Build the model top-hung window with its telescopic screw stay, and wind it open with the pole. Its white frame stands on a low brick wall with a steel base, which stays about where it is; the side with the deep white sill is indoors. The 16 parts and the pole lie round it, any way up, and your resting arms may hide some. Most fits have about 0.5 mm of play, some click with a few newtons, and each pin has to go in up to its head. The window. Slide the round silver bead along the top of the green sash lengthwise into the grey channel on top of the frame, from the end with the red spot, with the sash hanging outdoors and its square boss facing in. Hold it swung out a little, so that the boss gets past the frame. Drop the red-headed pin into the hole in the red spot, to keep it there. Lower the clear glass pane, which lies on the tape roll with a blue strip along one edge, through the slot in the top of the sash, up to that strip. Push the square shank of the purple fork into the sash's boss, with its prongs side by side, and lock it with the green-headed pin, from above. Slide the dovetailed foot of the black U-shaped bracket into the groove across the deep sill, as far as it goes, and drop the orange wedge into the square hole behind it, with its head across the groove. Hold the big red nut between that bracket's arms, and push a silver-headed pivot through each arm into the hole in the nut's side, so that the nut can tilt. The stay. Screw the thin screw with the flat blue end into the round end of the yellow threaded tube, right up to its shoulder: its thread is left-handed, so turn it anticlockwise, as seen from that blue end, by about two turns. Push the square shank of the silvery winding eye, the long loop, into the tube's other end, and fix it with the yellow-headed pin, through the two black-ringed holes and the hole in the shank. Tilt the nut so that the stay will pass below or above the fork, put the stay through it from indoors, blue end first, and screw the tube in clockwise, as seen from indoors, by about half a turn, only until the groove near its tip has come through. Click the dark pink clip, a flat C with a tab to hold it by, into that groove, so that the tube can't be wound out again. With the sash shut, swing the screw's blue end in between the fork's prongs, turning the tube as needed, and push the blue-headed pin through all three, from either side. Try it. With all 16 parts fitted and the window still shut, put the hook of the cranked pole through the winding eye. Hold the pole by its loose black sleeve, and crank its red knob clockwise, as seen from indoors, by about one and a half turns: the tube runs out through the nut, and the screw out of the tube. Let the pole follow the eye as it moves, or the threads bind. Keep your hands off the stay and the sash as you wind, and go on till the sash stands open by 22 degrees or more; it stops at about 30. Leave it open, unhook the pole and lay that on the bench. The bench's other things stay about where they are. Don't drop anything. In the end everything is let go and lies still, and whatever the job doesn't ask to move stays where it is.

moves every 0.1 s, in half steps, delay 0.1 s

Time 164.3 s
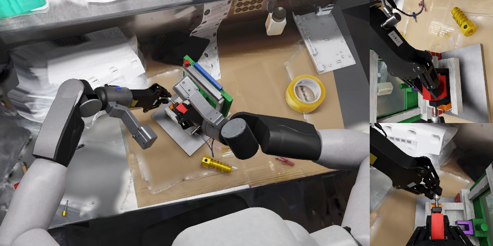C572 R495747338450571549571502570020e608708297 L487750347568568528450571451013e421695252

L503502497
L503500497
L503500497
hold
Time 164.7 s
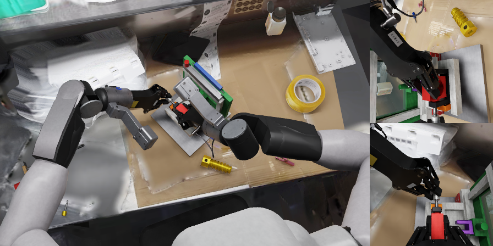C572 R495747338449571550571502570020e608708297 L487750347568568529450571451013e421695251

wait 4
L505500498
L506500496
L509500493
L507498494
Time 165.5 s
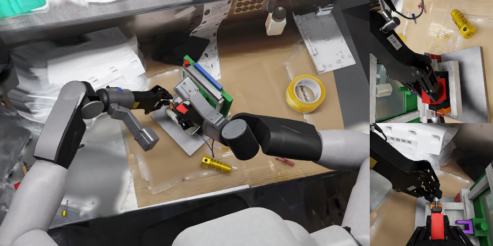C572 R495747338449571550571502570020e608708297 L488750346568568528449571451013e421696251

L507498492
L507498494
L507498494
L507498494
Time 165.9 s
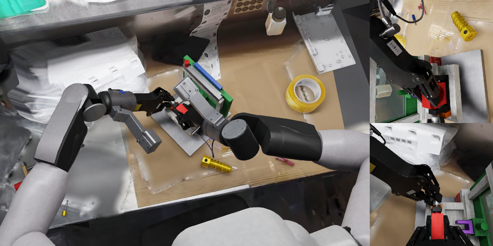C572 R495747338449571550571502570020e608708297 L490750344568568528449571451013e420696250

L503498497
L503498497
L503498497
L503500499
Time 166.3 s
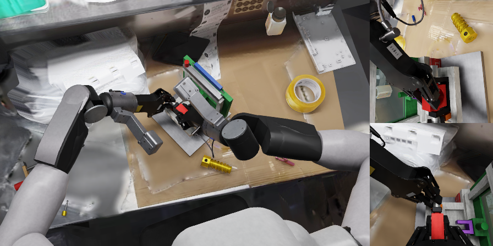C572 R495747338449571550571502570020e608708297 L490750344568568529449571451013e420696249

L503500499
L503498497
L503498499
L503500499
L503500499
L503500499
L503500497
L503500497
L503498499
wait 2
L505500498
L505500498
L506498496
L507500494
L508500495
L509498493
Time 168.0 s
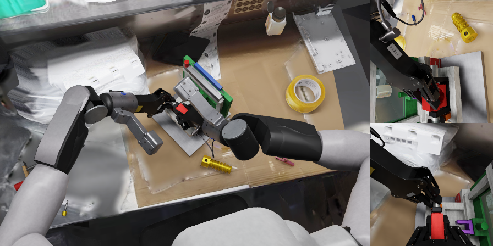C572 R495747338449571550571502570020e608708297 L490750344567568529450571451013e420696249

L509498493
L509500493
L509500493
L509500493
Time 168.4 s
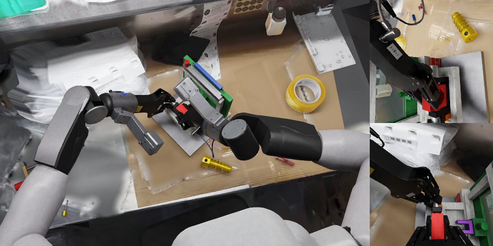C572 R495747338449571550571502570020e608708297 L490750344567568529450571451013e420696249

L509500493
L509498493
L509500493
L509500493
L509500493
L509500493
L509500493
L509500493
L509500493
L507498494
L506498496
L505498498
L503498499
L502498501
hold
L500498500500500500514
